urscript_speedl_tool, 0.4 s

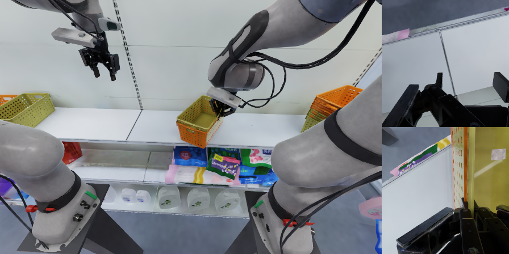R 135 491 605, -16 99 2, -85 -15 50, 6. L -344 283 605, -9 100 -1, -96 -9 26, 70. Camera 622, 0 68 74, 100 0 0

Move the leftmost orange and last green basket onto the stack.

speedl(in_tool([-0.056, -0.106, -0.146, 0.00, -0.04, 0.13]), a=5) # right
rq_move(254) # right
speedl(in_tool([0.000, 0.000, 0.000, 0.00, 0.00, 0.00]), a=5) # left
rq_move(52) # left
